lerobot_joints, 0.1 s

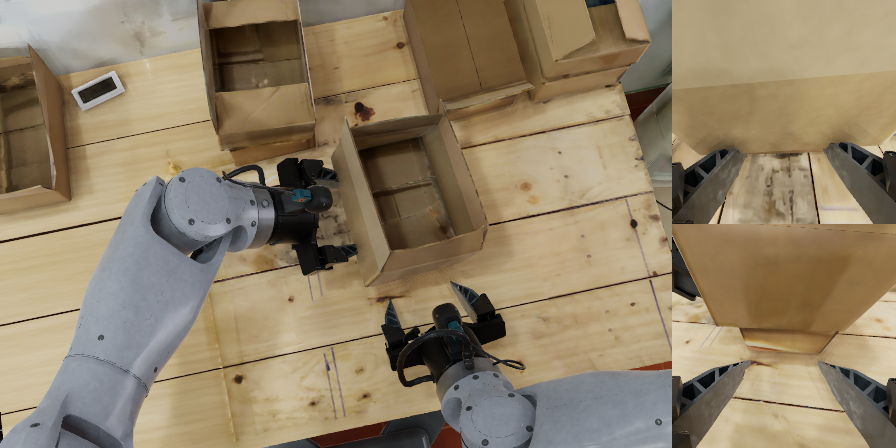R joints -63 -46 -17 -100 65 -25 -61, 284 -121 31, 76 7 -65, 9 -100 0, 78. L joints 62 -75 -42 -54 2 1 -53, 400 -51 47, 4 -75 -66, -100 -5 0, 78. Camera 147 19 1071, 23 -5 -97, -20 -98 0
{"right_j1.pos": -62.5, "right_j2.pos": -46.0, "right_j3.pos": -17.3, "right_j4.pos": -99.9, "right_j5.pos": 65.0, "right_j6.pos": -25.4, "right_j7.pos": -60.8, "right_grip.pos": 100, "left_j1.pos": 62.3, "left_j2.pos": -74.8, "left_j3.pos": -42.1, "left_j4.pos": -54.3, "left_j5.pos": 1.6, "left_j6.pos": 1.2, "left_j7.pos": -52.6, "left_grip.pos": 100}

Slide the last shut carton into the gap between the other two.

{"right_j1.pos": -62.2, "right_j2.pos": -46.2, "right_j3.pos": -16.8, "right_j4.pos": -99.4, "right_j5.pos": 66.1, "right_j6.pos": -24.8, "right_j7.pos": -60.0, "right_grip.pos": 100, "left_j1.pos": 62.5, "left_j2.pos": -74.4, "left_j3.pos": -42.2, "left_j4.pos": -54.8, "left_j5.pos": 1.4, "left_j6.pos": 1.0, "left_j7.pos": -52.7, "left_grip.pos": 100}
